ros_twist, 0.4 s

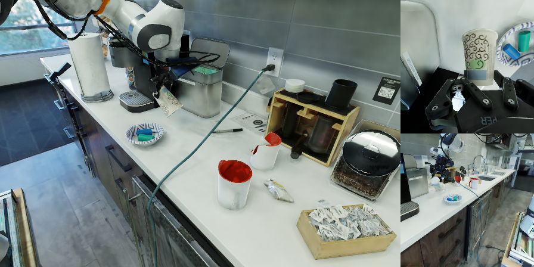R 667 175 157, 4 35 -94, -96 -26 -14, 63. Camera 247 -599 512, 53 66 -54, 78 -62 1

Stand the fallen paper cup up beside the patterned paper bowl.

twist: {linear: {x: -0.032, y: 0.075, z: -0.019}, angular: {x: 0.60, y: 0.23, z: -0.19}}
gripper: {position: 0.063}
